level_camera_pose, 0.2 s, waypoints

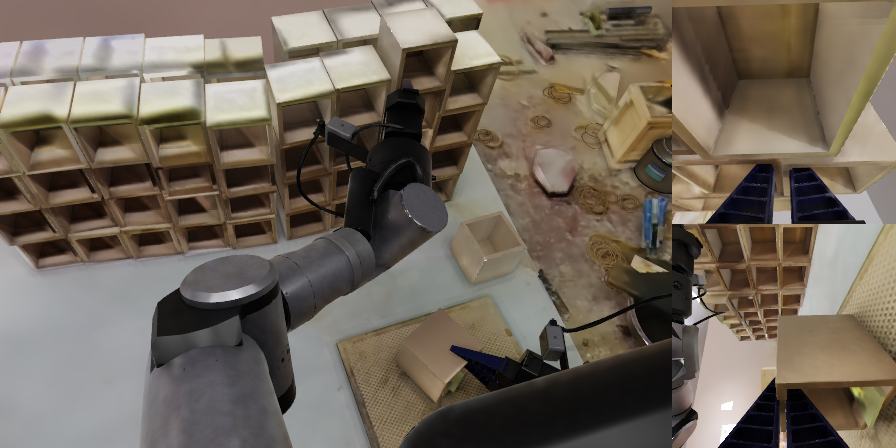R 208 708 281, -83 4 56, 3 100 -3, 7. L 126 496 625, 8 0 100, 0 -100 0, 14. Camera 806, 3 81 59, 100 -4 0
R552677320417504556503600497007 L531624406508500600500400500014

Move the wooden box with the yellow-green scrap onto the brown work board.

R552677320417505555503600497033 L531624406508500600500400500000
